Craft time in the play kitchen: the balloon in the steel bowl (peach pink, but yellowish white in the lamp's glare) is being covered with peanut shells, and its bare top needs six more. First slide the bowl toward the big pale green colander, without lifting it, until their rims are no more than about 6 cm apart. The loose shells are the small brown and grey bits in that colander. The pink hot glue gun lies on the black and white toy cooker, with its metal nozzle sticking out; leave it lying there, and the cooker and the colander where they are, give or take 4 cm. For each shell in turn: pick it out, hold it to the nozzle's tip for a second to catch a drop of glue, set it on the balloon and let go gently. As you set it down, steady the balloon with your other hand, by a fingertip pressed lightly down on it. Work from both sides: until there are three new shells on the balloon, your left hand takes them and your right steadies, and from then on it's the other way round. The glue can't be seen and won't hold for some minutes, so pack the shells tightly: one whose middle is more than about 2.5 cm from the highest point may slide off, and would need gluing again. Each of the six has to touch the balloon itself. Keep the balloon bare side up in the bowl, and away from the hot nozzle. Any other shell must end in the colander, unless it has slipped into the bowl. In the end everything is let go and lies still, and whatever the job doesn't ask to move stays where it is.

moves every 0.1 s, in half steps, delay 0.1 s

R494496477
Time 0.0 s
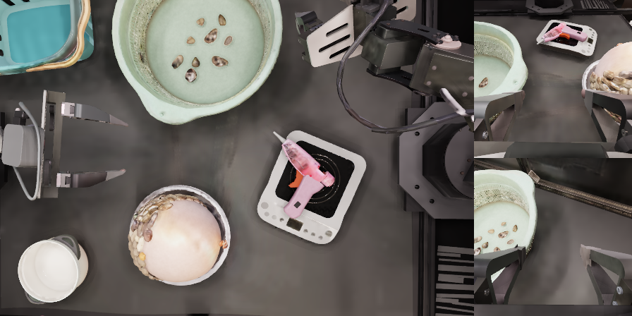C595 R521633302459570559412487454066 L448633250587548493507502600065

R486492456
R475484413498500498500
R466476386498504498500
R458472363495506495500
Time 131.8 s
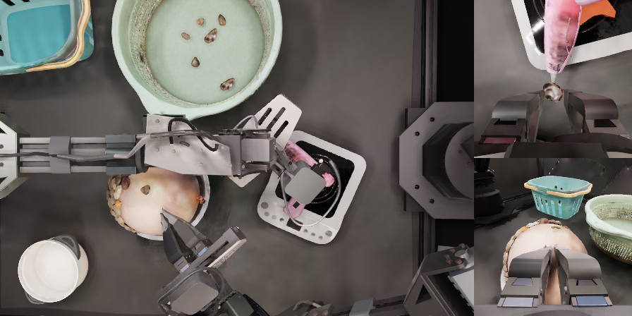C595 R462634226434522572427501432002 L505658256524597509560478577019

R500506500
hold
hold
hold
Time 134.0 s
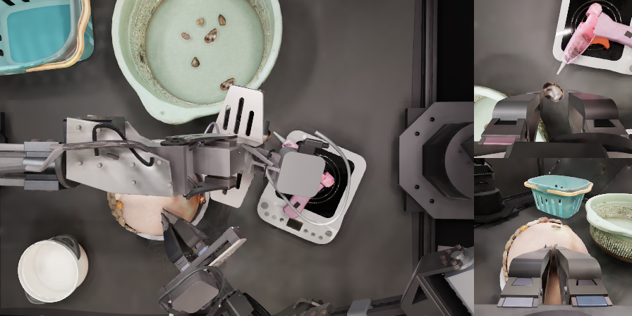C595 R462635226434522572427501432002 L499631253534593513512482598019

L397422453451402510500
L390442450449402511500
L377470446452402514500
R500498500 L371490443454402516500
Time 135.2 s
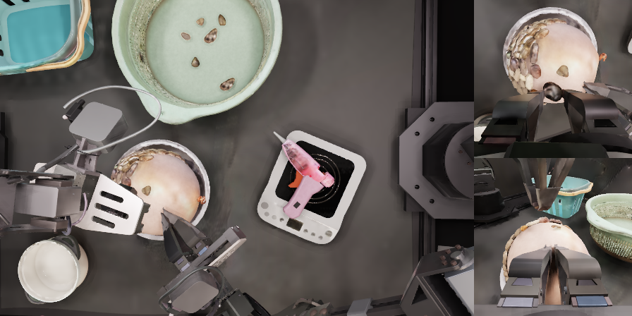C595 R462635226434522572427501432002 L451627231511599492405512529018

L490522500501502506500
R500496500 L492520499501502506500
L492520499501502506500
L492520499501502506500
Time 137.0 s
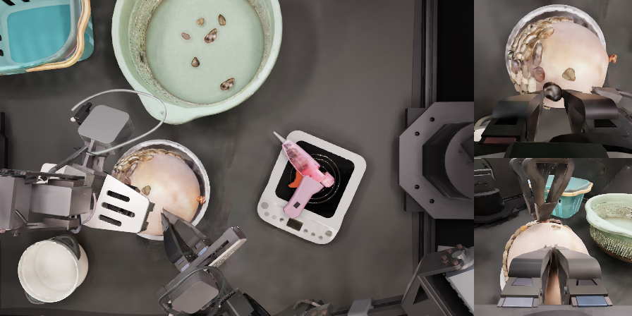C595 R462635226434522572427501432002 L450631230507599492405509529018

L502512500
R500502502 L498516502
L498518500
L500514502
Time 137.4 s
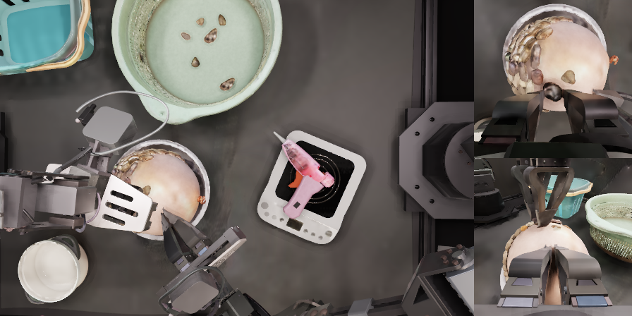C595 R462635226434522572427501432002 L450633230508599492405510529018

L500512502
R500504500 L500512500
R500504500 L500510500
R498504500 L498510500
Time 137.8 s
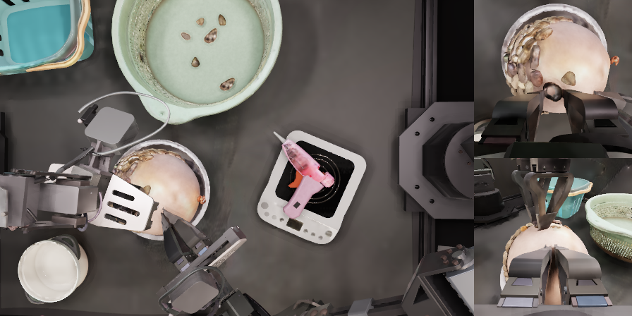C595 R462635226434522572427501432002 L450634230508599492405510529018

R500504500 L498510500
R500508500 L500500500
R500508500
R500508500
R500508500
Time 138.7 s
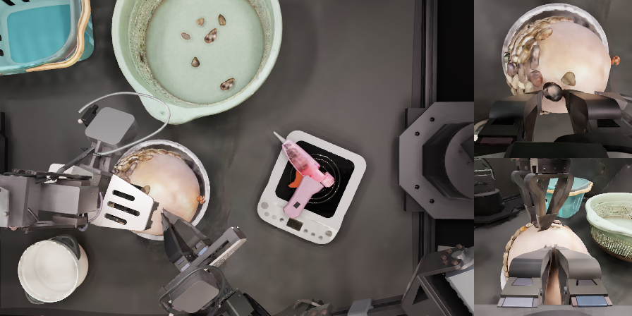C595 R462635226434522572427500432002 L450634230508599492405510530025

R500508500
R502506500
R502504500
R500506500
R502504500
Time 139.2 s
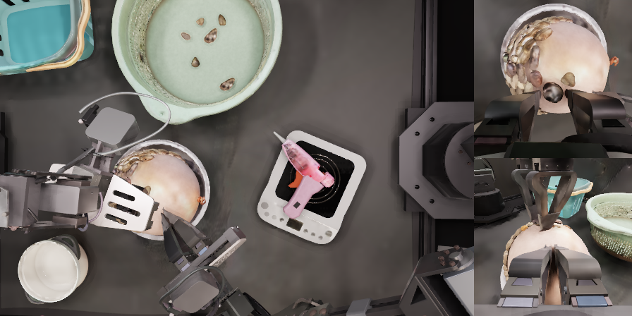C595 R462636226434521572427500432002 L451634230508599492405510530027

R500502502 L498496500
L498490502
L498472502
R500498502 L498452500
L520450547502502500500
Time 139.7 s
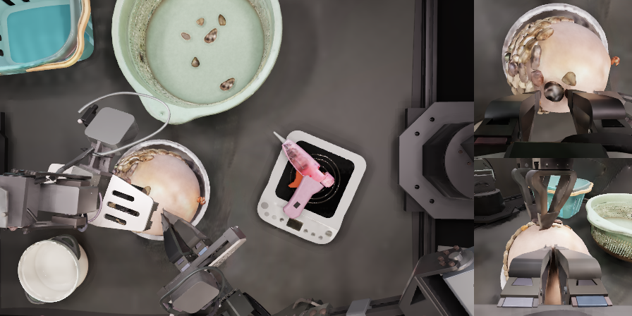C595 R462636226434521572427501432002 L450632230507599492405509530027

L541456594504504497500
R500496502 L557484640508508499500
R500494500 L560506660512512500500
R500494502 L560520660516516499500
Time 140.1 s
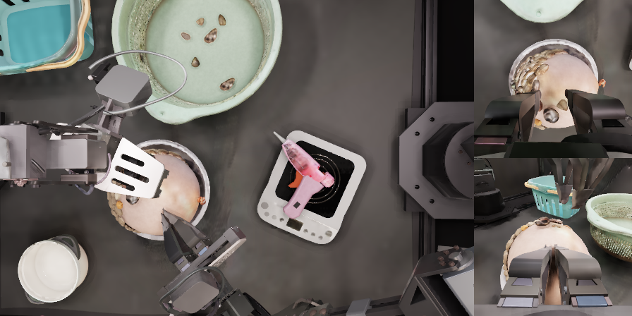C595 R462636226434521572427501432002 L457629246507600494407508537027

R500494500 L562526658518520499500
R500492502 L561534656518520499500
R500494502 L561542654518522499500
R500492502 L560554650518520497500
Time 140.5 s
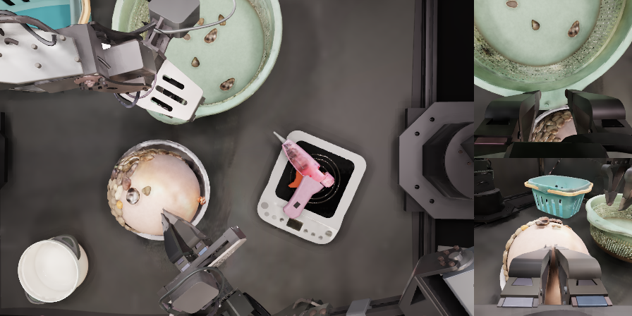C595 R462636226434521572427501432002 L467636273506600503414504550027

R500490500 L558566646519518495500
R500488502 L549580621515514493500
R500488500 L544590600513512494500
R498490500 L529576562507506495500
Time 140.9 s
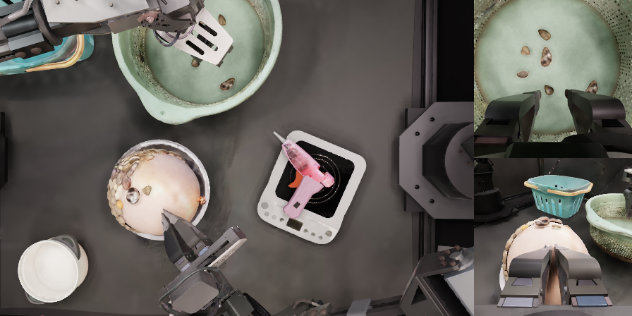C595 R462636226434522572427501432002 L475652296507599510420500561027

R498490500 L520556533505502495500
R498490500 L515522516503500495500
R498488500 L509502507
R498488500 L505490505
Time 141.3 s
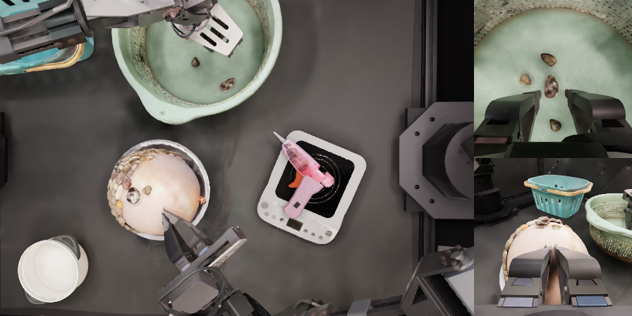C595 R462636226434522572427502432002 L477663301508599512422499562027

R498492498 L505486505
R498494500 L505486505
R498494500 L505482505
R498494502 L503486504
R498496500 L505488503
L504486501
R500498498 L505486503
R500502498 L502490502
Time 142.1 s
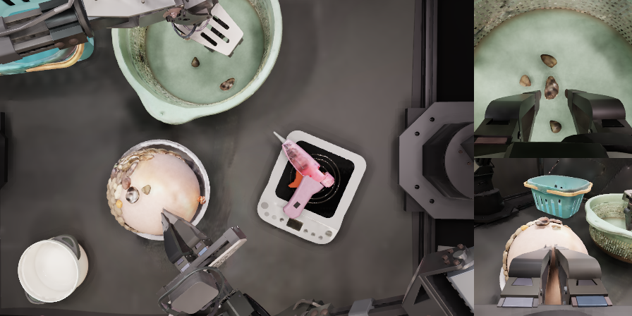C595 R462635226434522572427501432002 L478663302508599512422499562027

L502490502
L502490502
R500504500
hold
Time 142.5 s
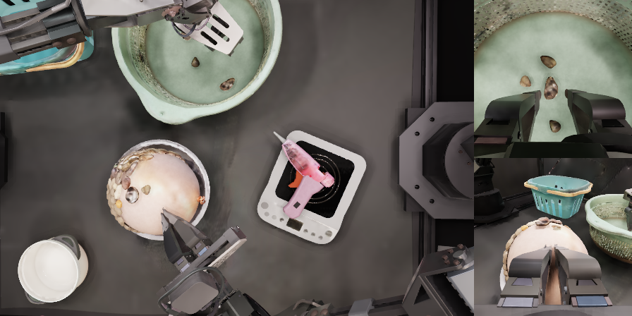C595 R462635226434522572427501432002 L478662302509599513422499562027

R500506500
R500506500
R500506500
R500508500
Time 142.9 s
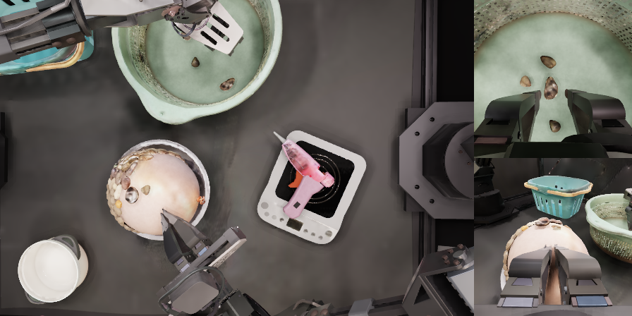C595 R462635226434522572427500432002 L478662302509599513422499562027

R500508500
R500508500
R502508500
R500508502
R500506500
R500506500
R500504500
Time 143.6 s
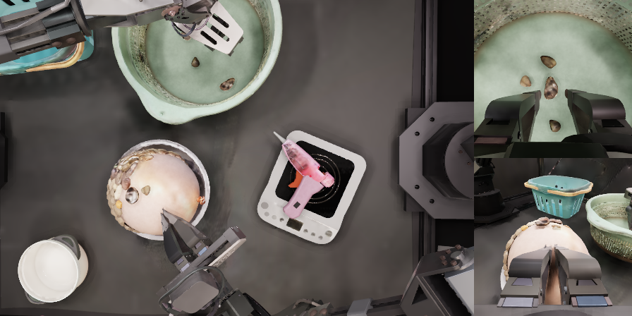C595 R462635226434522572427501432002 L478662302509599513422499562027

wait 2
L496506501500500500505
L494510501
L494516503
L494522501
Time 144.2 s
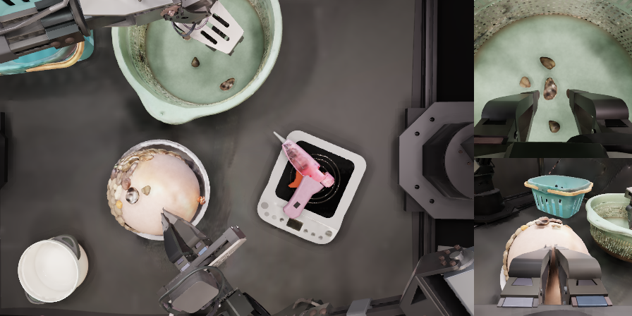C595 R462636226434522572427501432002 L478662302510599513422500562031

R502500500 L494520499
L492526499
L494528499
R500498500 L494528499
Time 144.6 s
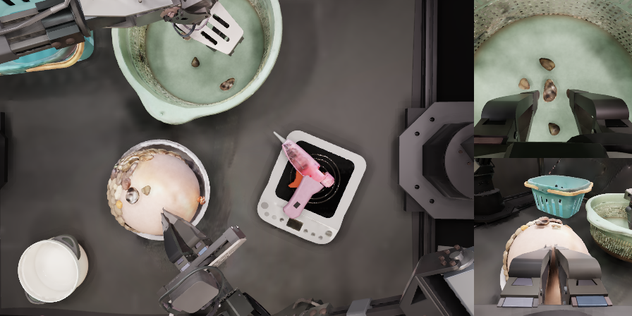C595 R462636226434522572427501432002 L479663302511598513422501562031

L490534500
R500498500 L490536500
L490538500
R500498500 L489538498497500507500
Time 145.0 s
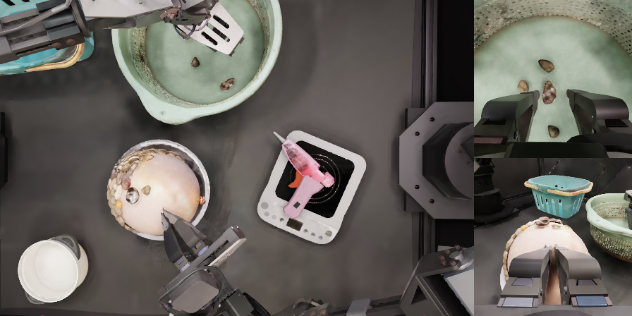C595 R462636226434522572427501432002 L479663302512598514422501562031

R500496502 L487540498497500507500
L487536498497500507500
R500496500 L487534498497500507500
R500494500 L489532496497500507500
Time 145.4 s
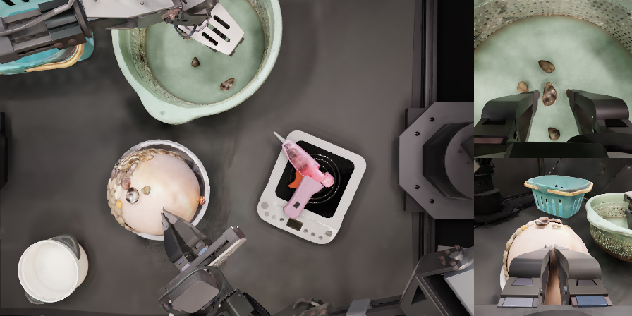C595 R462636226434522572427501432002 L479664302512598514422501562031

R500496500 L489532496497500507500
R502496500 L489532496497500507500
R500496500 L489526498
R500496500 L494514499
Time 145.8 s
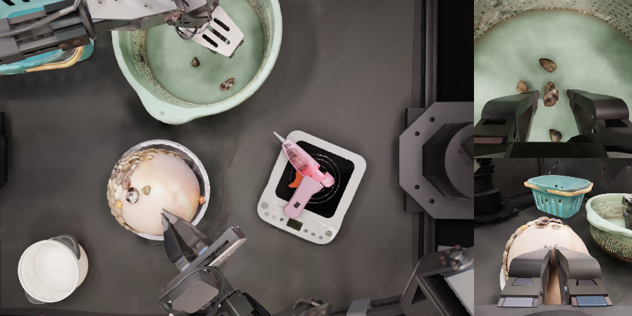C595 R462636226434522572427501432002 L478667302510599513422500562031

R500494500 L498506500
R500494500
R500496500
R500496500
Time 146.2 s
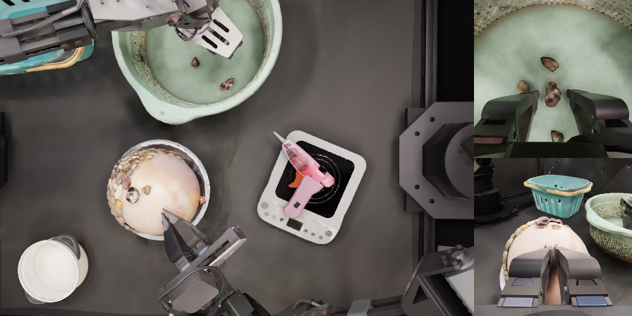C595 R462635226434522572427501432002 L477668302509599513422500562031

hold
hold
L502500500500500500478
L500500498500500500478
L502498498500500498487
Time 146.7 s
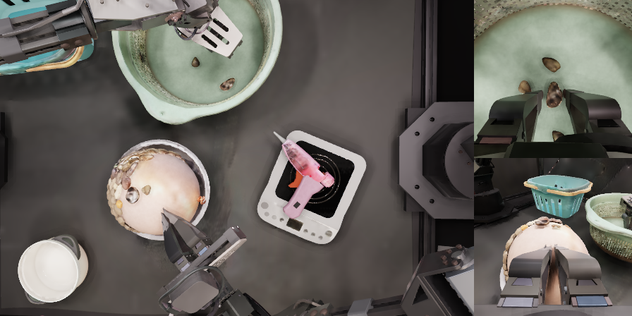C595 R462635226434522572427501432002 L477668303509599513422499562019

L501500496500500500494
L502500498500500500494
L502500498500500500494
R500502500 L501500496
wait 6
L501498496
R500504500
R500504500
R500504500
hold
R500504500
R500504500
R500504500
R500504498
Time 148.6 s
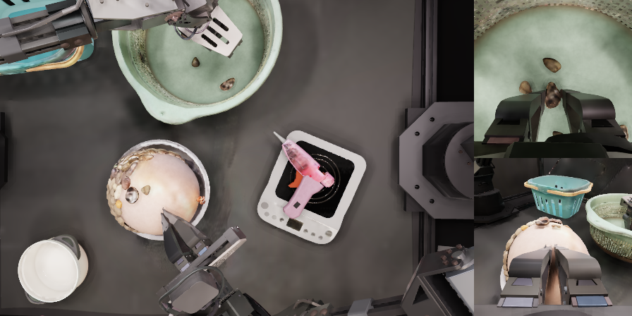C595 R462635226434522572427501432002 L477668302509599513422499562015

R500506498
R500504500 L499500506
L499500506
R500502500 L499500506
L499500504
hold
L499500504
hold
L499500504
hold
L496500503
L498476500500500500504
L498452502
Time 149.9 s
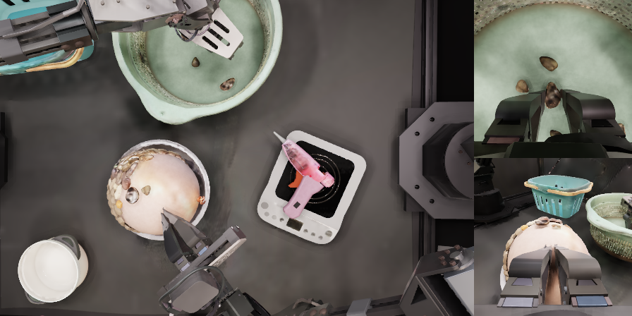C595 R462636226434522572427501432002 L478668302509599513422499562015

L505402493502512498500
L516356487505522493500
L538336459509546490500
L556336425510566488500
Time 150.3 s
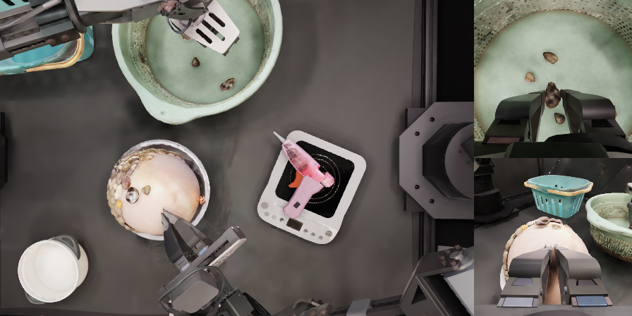C595 R462636226434522572427501432002 L477656301509599512427498569015

L574368386512582486500
L585392366511590484500
R500500500 L591428355509592482500
R500500500 L592458352507590481500
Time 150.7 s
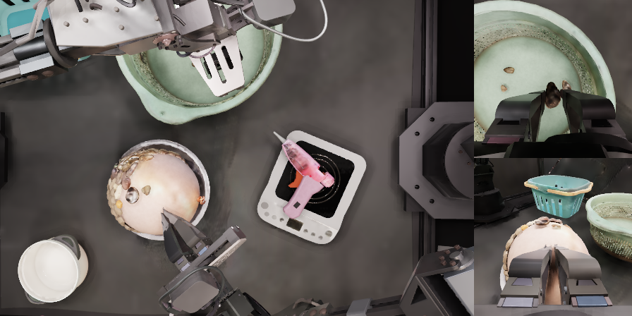C595 R462636226434522572427501432002 L489637284521597509470497595015

L585514360505580483500
L581550370504572485500
R500498500 L561572404500548490500
L538584439499526494500
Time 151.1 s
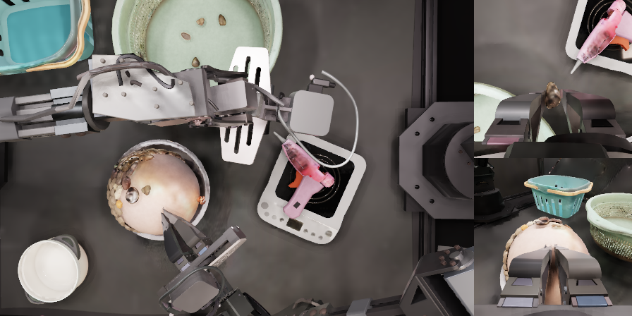C595 R462636226434522572427501432002 L503642261531595499517495598015

L520562474499510496500
R500494500 L508546488
R500496500 L503522493
L503506493
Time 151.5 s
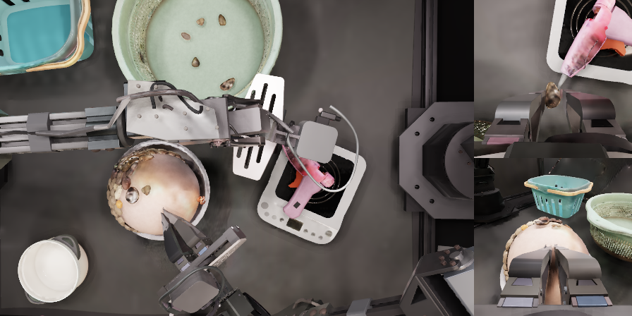C595 R462636226434522572427501432002 L506653257532595497524496597015

R500496498 L501498496
R500494500 L503496493
R500496500 L503496493
R500494500 L503496495
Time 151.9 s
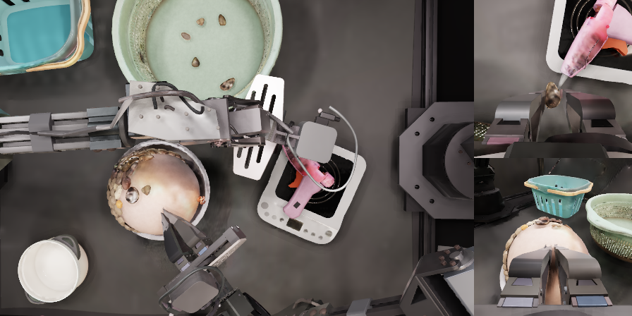C595 R462636226434522572427501432002 L506654257532595497524495597015

R500494500 L501496496
R500494500 L501496496
R500494500 L501496496
L501498496
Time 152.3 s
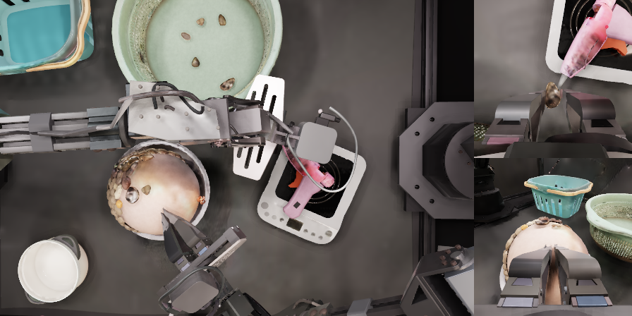C595 R462635226434522572427501432002 L506654257532595496524495597015

L502496498
R500500500 L501496496
hold
hold
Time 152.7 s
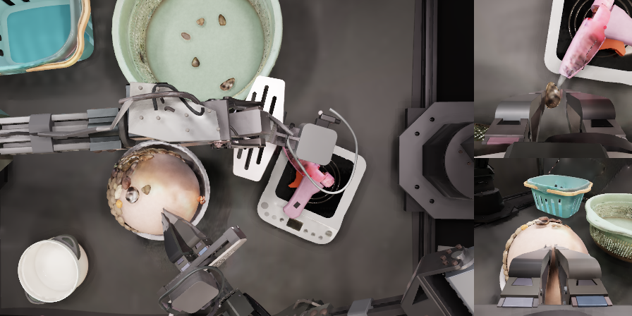C595 R462635226434522572427501432002 L506654256532595496525495597015

hold
hold
hold
R500502498
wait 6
R500504500 L500504500
R500504500 L500508498
L500510500
R500504502 L498516500
R500504500 L496522499
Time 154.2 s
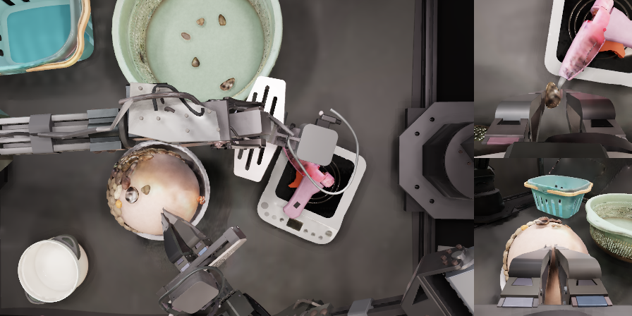C595 R462635226434522572427501432002 L507654256533594496525495597015

R500504500 L496524501
L496524499
R500504500 L494526499
R500504500 L492524501
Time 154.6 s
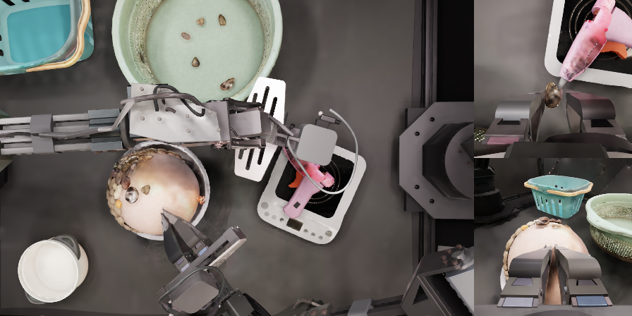C595 R462635226434522572427500432002 L507655256534594496524495597015

R500504500 L494520499
R500504502 L494518499
R500504502 L494518501
L494516501
